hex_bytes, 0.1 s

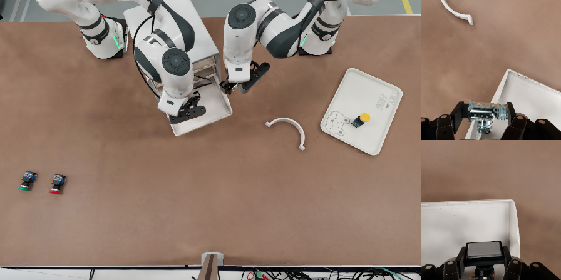R -131 859 430, -9 99 12, -93 -4 -36, 52. L 69 830 508, 1 100 3, -68 3 -73, 61. Camera 1045, -2 94 33, 100 3 0

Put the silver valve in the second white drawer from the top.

8157C68928017F37F4D9B84475D7E07FB80E7FEC53
